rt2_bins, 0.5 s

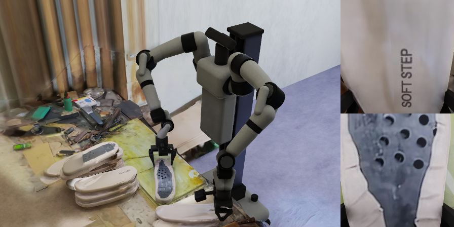R 371 56 18, 18 38 -91, 90 -44 -1, 76. L 320 430 34, 1 0 -100, -52 -86 0, 73. Base. Camera 1056 1252 1250, -43 -71 -56, -86 52 0

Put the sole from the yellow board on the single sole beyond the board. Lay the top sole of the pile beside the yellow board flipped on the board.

0 118 98 172 130 127 126 155 129 126 162 127 128 129 165 128 128 128
